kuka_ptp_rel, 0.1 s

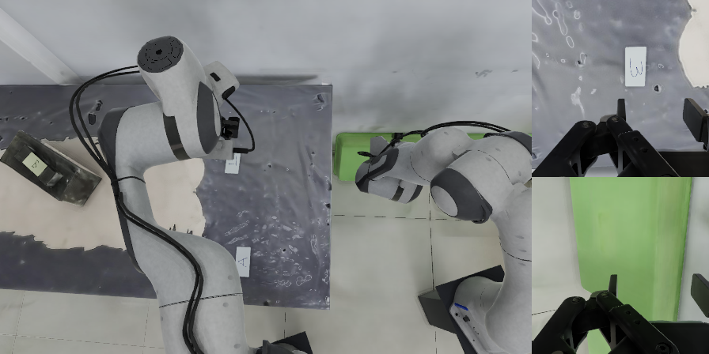R joints 9 49 6 -128 49 202 73, 537 -291 -371, 34 -14 -93, 86 -35 37, 69. L joints 22 4 -31 -90 2 94 14, 574 232 186, 0 1 -100, 41 91 1, 55. Camera 210 134 999, 28 2 -96, -32 -94 -12

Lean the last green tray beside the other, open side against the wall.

END
